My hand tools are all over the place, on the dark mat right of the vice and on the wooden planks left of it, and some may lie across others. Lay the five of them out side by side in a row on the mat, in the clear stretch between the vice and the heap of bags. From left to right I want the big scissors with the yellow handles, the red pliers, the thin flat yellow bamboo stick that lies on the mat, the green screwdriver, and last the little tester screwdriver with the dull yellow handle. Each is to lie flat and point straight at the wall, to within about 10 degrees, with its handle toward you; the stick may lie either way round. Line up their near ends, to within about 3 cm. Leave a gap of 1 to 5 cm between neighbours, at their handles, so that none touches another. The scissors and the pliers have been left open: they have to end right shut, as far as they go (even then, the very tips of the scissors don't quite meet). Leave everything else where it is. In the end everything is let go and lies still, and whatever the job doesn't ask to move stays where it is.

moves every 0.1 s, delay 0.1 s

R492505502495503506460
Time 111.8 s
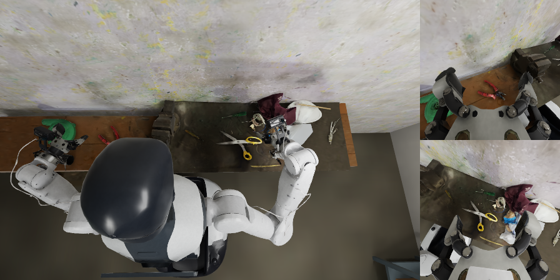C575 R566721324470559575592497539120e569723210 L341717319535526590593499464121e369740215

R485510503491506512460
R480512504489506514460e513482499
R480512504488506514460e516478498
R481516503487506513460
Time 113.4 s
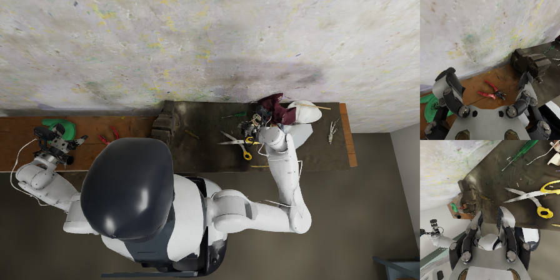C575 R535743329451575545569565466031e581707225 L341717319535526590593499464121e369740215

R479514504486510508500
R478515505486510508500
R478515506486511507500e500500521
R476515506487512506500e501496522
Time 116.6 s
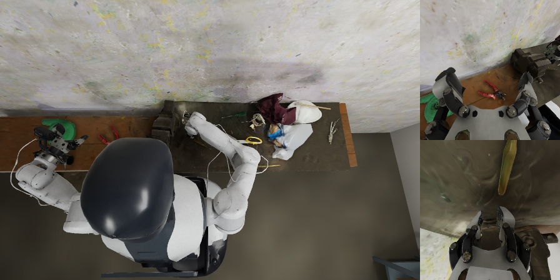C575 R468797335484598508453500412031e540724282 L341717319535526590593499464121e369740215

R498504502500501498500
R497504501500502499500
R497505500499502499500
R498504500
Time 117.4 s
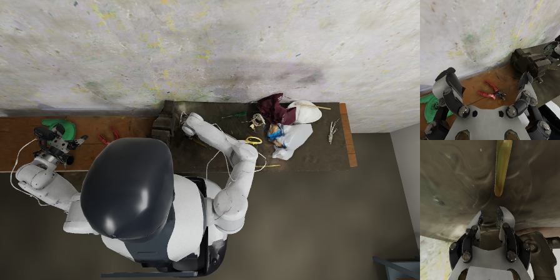C575 R466800335486599507451499413031e538722284 L341717319535526590593499464121e369740215

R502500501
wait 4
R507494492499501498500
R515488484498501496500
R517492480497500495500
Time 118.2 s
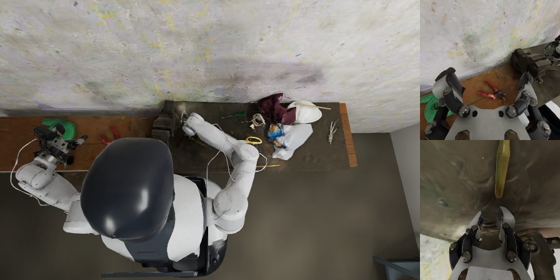C575 R469799333489599506450500413031e539722284 L341717319535526590593499464121e369740215

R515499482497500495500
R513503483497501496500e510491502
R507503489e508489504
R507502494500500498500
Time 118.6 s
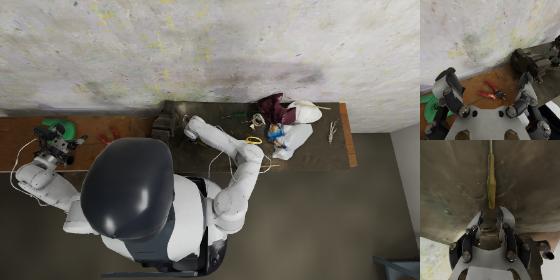C575 R475798327495600502449499414031e544720283 L341717319535526590593499464121e369740215

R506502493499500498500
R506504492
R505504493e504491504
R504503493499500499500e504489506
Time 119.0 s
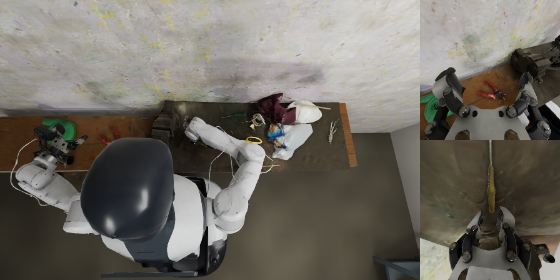C575 R477800324497600501448499414031e546717284 L341717319535526590593499464121e369740215

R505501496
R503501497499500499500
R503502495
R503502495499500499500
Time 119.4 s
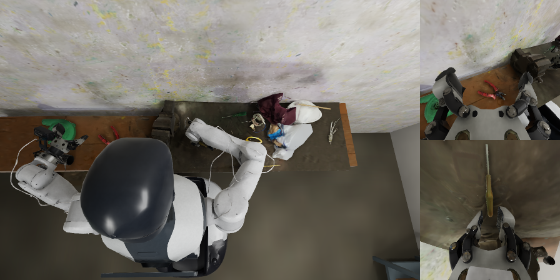C575 R479800323498600501448500414031e547715285 L341717319535526590593499464121e369740215

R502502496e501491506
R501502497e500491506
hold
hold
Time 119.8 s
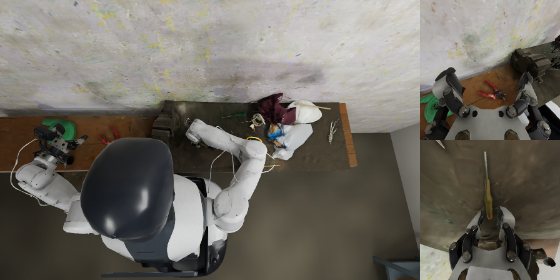C575 R480800322499600500448500414031e547713286 L341717319535526590593499464121e369740215

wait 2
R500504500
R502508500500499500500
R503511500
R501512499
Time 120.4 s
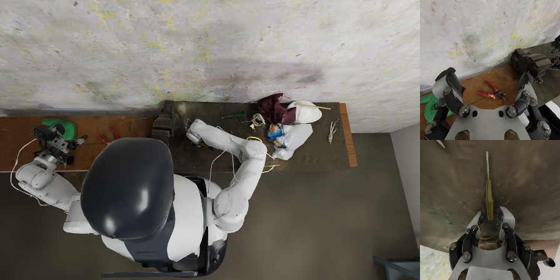C575 R480802322499600500449500414031e547713286 L341717319535526590593499464121e369740215

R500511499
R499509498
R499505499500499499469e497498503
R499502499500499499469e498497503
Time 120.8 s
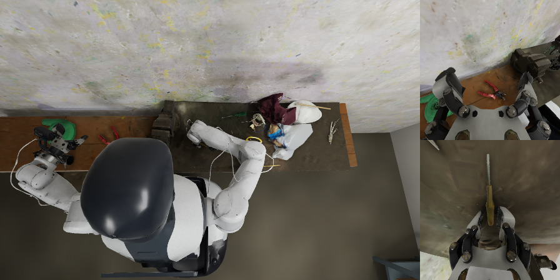C575 R481805322499600500449500414025e546714286 L341717319535526590593499464121e369740215

R500502499500500500481
R500502499500500500487
R500502499500500500486
R500502499500500500486
R500496499
R500491499
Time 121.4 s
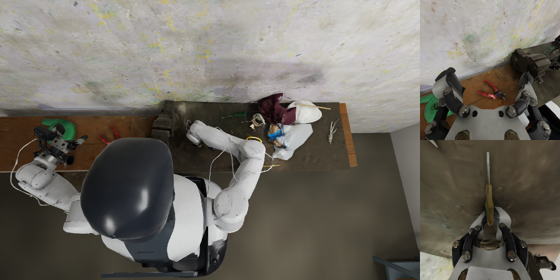C575 R480805322499600501449500414014e546713287 L341717319535526590593499464121e369740215

R501485500
R500482501
R500488501
R499496501
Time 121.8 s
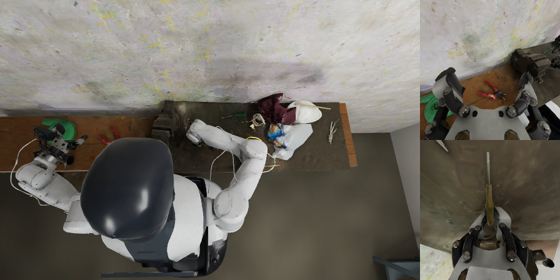C575 R480800322500600500450500414014e547712287 L341717319535526590593499464121e369740215

hold
hold
R502494503502492501490
R503488506504484502490
R505487509506481502490
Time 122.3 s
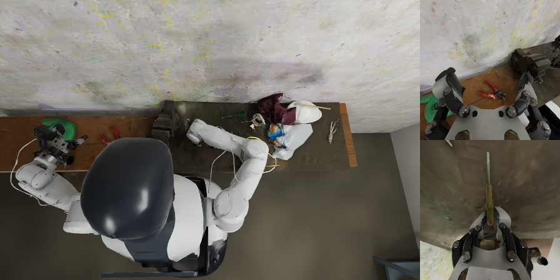C575 R481798322498600502457501410014e549711287 L341717319535526590593499464121e369740215

R505490508506481502490
R505495507505481501490
R505498507505481500490
R505499507505481500490
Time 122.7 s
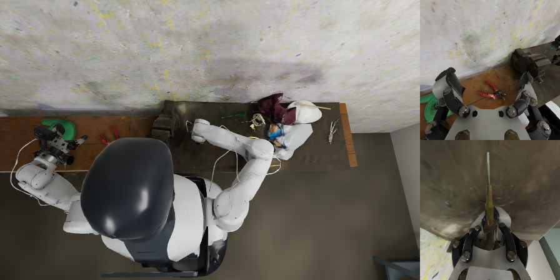C575 R482795326494599508483507402014e553707286 L341717319535526590593499464121e369740215

R506500507505481500490
R506501507505481499490
R506502506504480498490
R505501505503480498490
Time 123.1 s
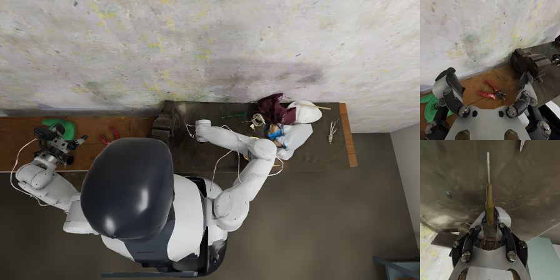C575 R484795328491599513516515402014e555704286 L341717319535526590593499464121e369740215

R506501506503481498490
R507502507503481497490
R508502506502481497490e501498500
R507502505502481496490e500496502
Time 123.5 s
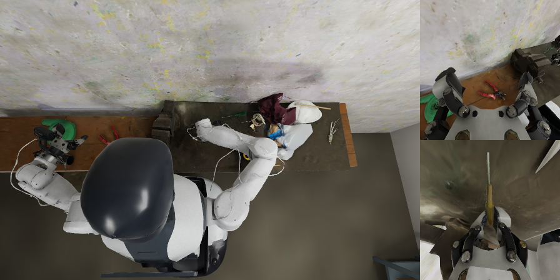C575 R486796330490599514544517412014e556702286 L341717319535526590593499464121e369740215

R506502505501481496490
R506502505500480496490
R506502506501481496490
R506502505500481496490e492482511
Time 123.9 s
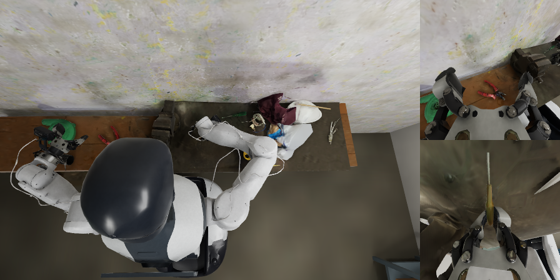C575 R489797332492599513568515428014e554698288 L341717319535526590593499464121e369740215

R505502503499480496490e489477514
R508500507500480495490
R508501506499480495490
R507502505499480495490
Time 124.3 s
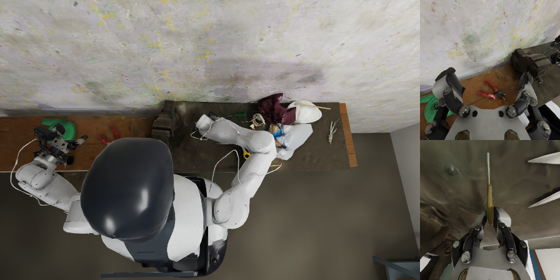C575 R490798333493599508586510450014e550691293 L341717319535526590593499464121e369740215

R507502505499480495490e480475514
R507502504498481496490e478473514
R510500506498480495490
R510502506498480495490
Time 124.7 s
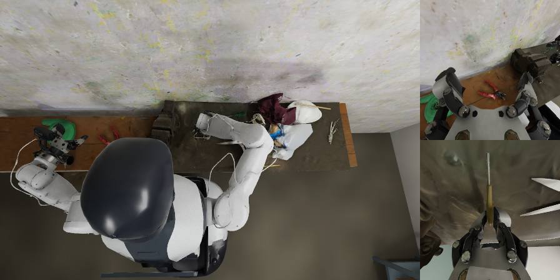C575 R492798334495600504596506473014e544684297 L341717319535526590593499464121e369740215

R508503505498480496490
R505507504499487497490
R504509503499493498490
R502510501499496499490
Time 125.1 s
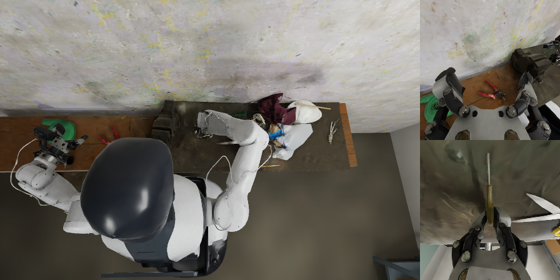C575 R494800336499600501600501495014e538681299 L341717319535526590593499464121e369740215

R502509500500497499490
R501508500500497499490
R500507499
R500506500499498500490
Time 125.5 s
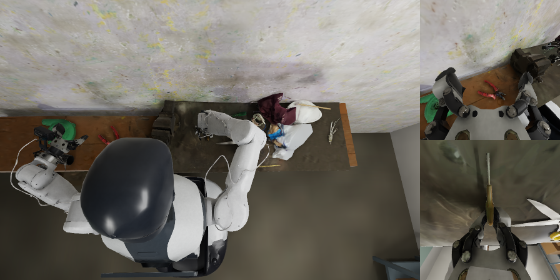C575 R495803336500600501600500499014e536683300 L341717319535526590593499464121e369740215

R501506500499497500490
R502506500
R501504499
R500502499
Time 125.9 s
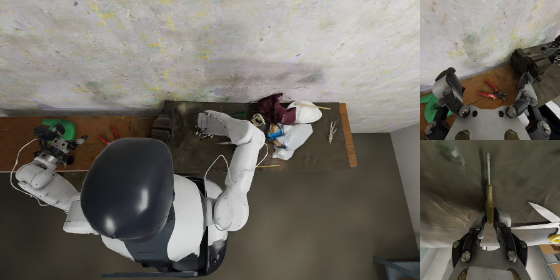C575 R495805336500600500600500501014e535684300 L341717319535526590593499464121e369740215

hold
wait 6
R500500500500499500514
R500500500500499500514
R503485499500498499540
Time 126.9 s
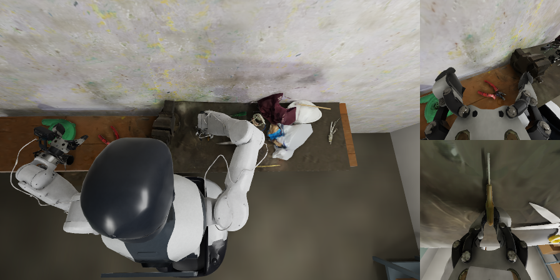C575 R495805336500600500600500503025e536682300 L341717319535526590593499464121e369740215

R507471499500497499533
R517473498499490498521
R527483495498484496505
R533491492497482495500
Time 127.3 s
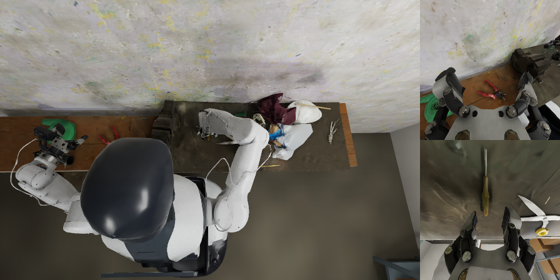C575 R501797334503600498599497517058e538676299 L341717319535526590593499464121e369740215

R534494492497482496500e512489495
R534497492497482496500e513493494
R533498491496482496500
R533498491496481496500
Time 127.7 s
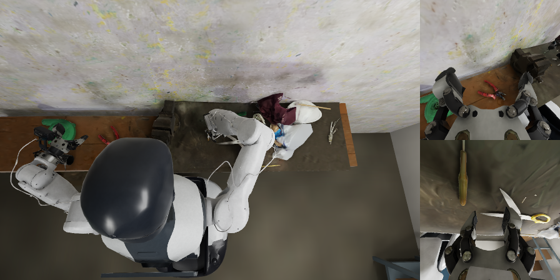C575 R514796331510599495590493543058e541671298 L341717319535526590593499464121e369740215

R534498491496482496500
R534500490495482496500
R534501491494482497500e510498495
R534501491494482497500e512500495
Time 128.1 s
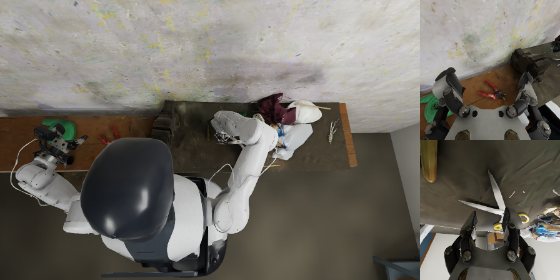C575 R527796327517598492574493567058e543669297 L341717319535526590593499464121e369740215

R533502491495483497500
R530503492495484497500
R525503492495486498500
R521502495496489498500
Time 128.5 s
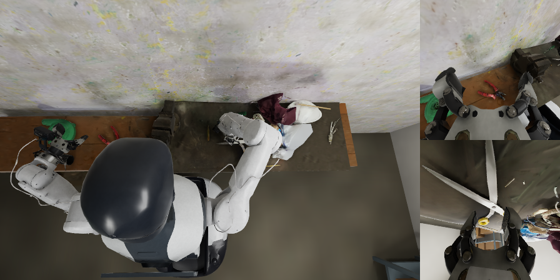C575 R539797324523597489556496583058e546669296 L341717319535526590593499464121e369740215

R513501498498495499500
R509503499499496500500e506504498
R509505498498495500500
R508505497498496500500
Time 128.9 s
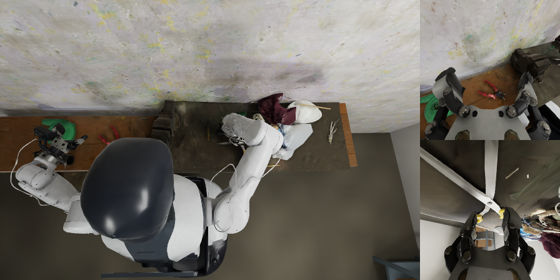C575 R544798323525596489548498587058e546669295 L341717319535526590593499464121e369740215

R507504498498496499500
R506504498498497499500
R505504498499497500500
R504503498
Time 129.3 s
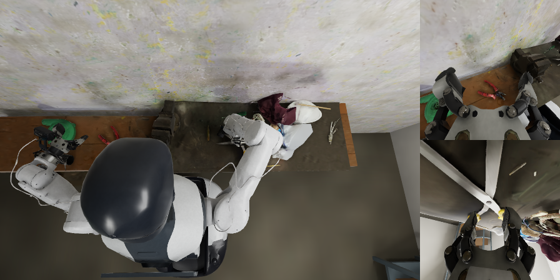C575 R546800323527596488544499590058e547671295 L341717319535526590593499464121e369740215

R505503498499498500500
R505503497498497500500
R504502498
hold
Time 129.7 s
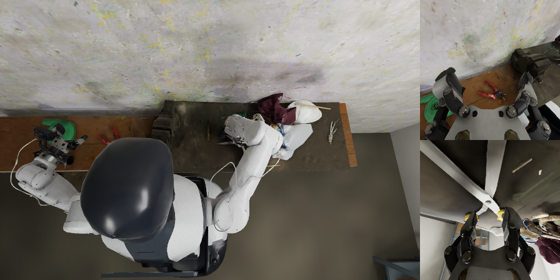C575 R548801322527595488542500591058e547671295 L341717319535526590593499464121e369740215

hold
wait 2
R501502500
R501504500
R502505500
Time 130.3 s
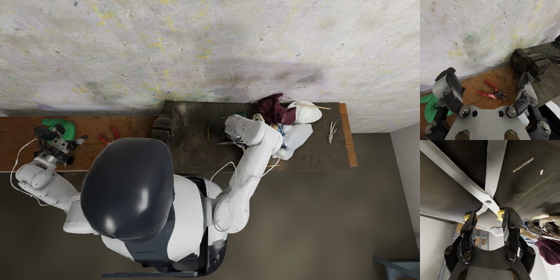C575 R548802322527595488541500591058e547672295 L341717319535526590593499464121e369740215

R501503500
R500503500
R500505501
R500505501
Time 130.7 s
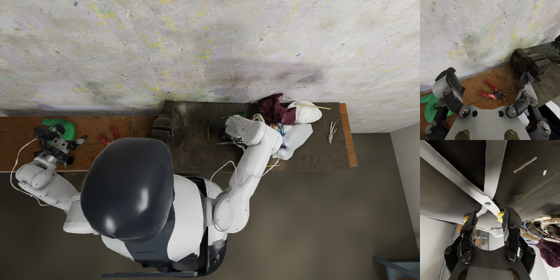C575 R549803322527595487542500591058e547673296 L341717319535526590593499464121e369740215

R499505501
R498505501
R498505500
R498503500
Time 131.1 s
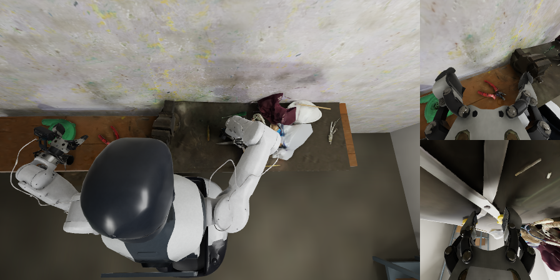C575 R549805322527595487542500591058e546675296 L341717319535526590593499464121e369740215

R498502501
R500500500
hold
R499499500
hold
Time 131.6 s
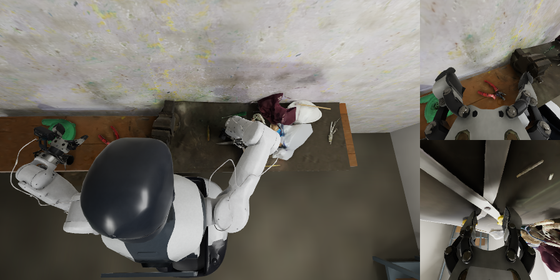C575 R549805322527595487541500591058e546675296 L341717319535526590593499464121e369740215

R500499500500500500485
R500498500500500500485
R500498500500500500460
R500499501500500500465
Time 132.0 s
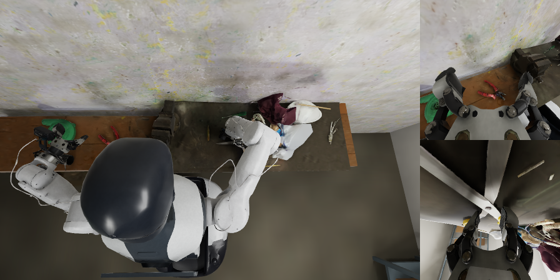C575 R549805322527595487541501591043e546675296 L341717319535526590593499464121e369740215

R500499500500500500470
R499501499500501500482
R499501499500500500486
R499501499500500500486
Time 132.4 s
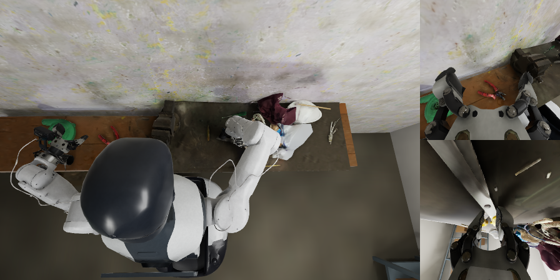C575 R549805322527595488541500591025e546675296 L341717319535526590593499464121e369740215

R499501499500500500486
R499500499500500500514
R499500499500500500511
R499501500500500500508
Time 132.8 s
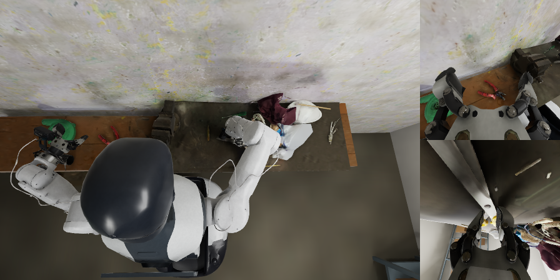C575 R549805322528595488541500591035e546675296 L341717319535526590593499464121e369740215

hold
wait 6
R501499500500498501506
R502499500499496501506
R503499499499497500500
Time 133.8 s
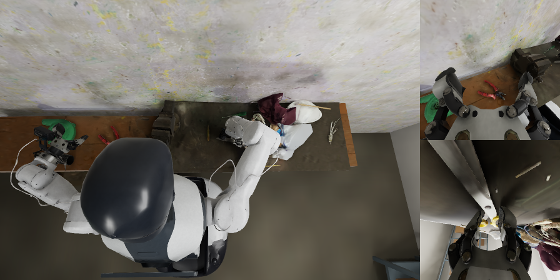C575 R549805322527596488540500592039e546675296 L341717319535526590593499464121e369740215

R503500500
R502501500
hold
R501501500
R501502500
R501502500
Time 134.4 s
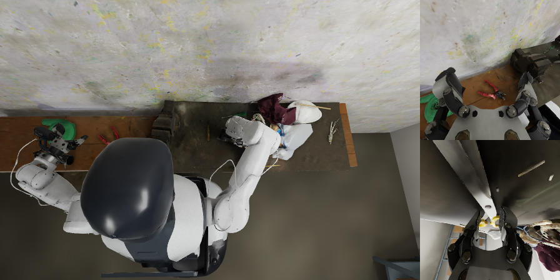C575 R550805322527595488538501592041e546675296 L341717319535526590593499464121e369740215

R500500500
hold
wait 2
R500500500500500500460
R500500500500500500460
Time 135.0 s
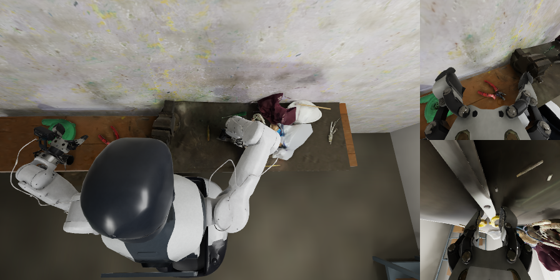C575 R550805322527595488538501592028e546675296 L341717319535526590593499464121e369740215

R500500500500500500472
R500500500500500500474
R500500500500500500474
R500500500500500500474
R500499500
R500497500
R500493500
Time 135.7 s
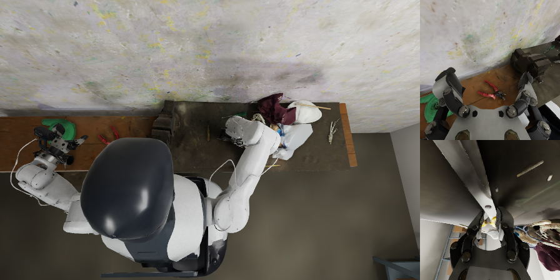C575 R550805322527595488538501592026e546675296 L341717319535526590593499464121e369740215

R500490501
R502485502
R503481501
R503487501
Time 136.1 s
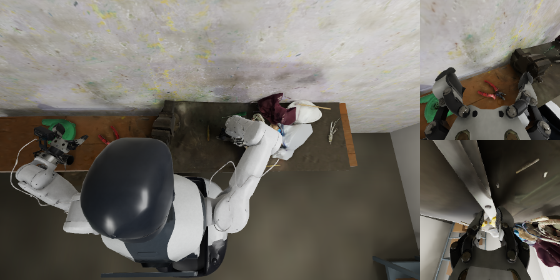C575 R549801322527596488538501593026e547672295 L341717319535526590593499464121e369740215

R502494502
R502498501
R502498501
R502498501
R502498501
R502498501
R501499501
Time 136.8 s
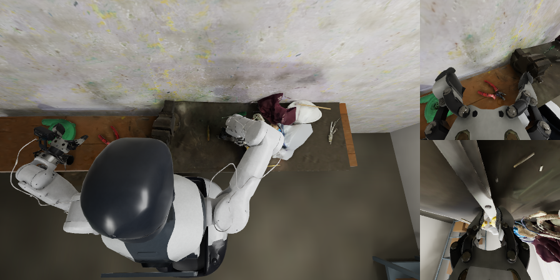C575 R549799322527595488538501593026e547670295 L341717319535526590593499464121e369740215

R501499500
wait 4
R487494502501505501490
R474489504501511501490
R463489508502513502490
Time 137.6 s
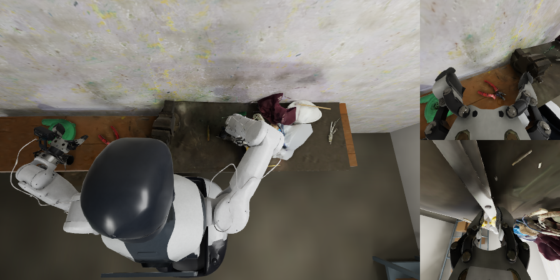C575 R546797322526596486546501589026e547669295 L341717319535526590593499464121e369740215

R462491509502513502490
R463493509502513502490e496506503
R463496508502514502490e496509503
R461498507501515502490
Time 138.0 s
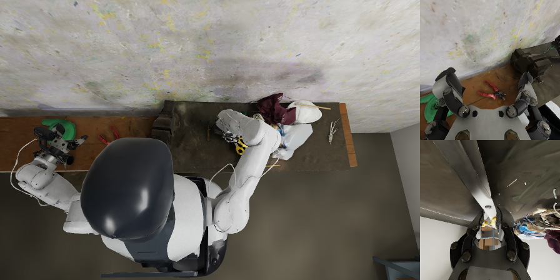C575 R533794325522596484561499579026e544669296 L341717319535526590593499464121e369740215

R462498507500514501490
R461498508501513501490
R462498507501514501490e491513505
R462499506500514501490e491515504
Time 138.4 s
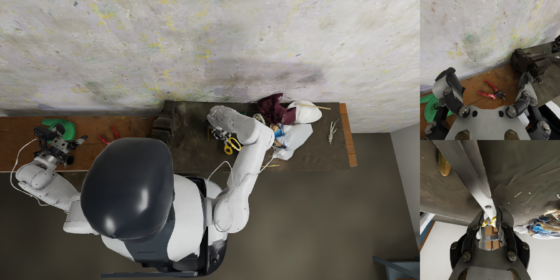C575 R517793328517597481578499563026e539673299 L341717319535526590593499464121e369740215

R460500506500514502490
R460500506500514502490
R461501506500514501490
R462502506499514501490
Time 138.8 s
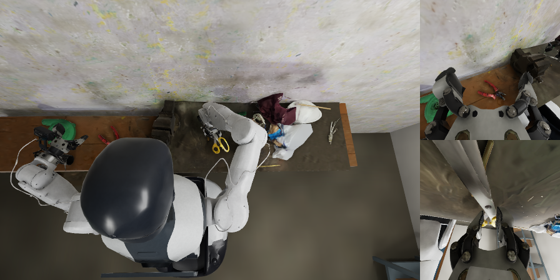C575 R504792330512597478588500547026e535678300 L341717319535526590593499464121e369740215

R461502506499515501490
R461503506499515500490
R461503506499514500490e481522502
R461505505498514501490e480524501
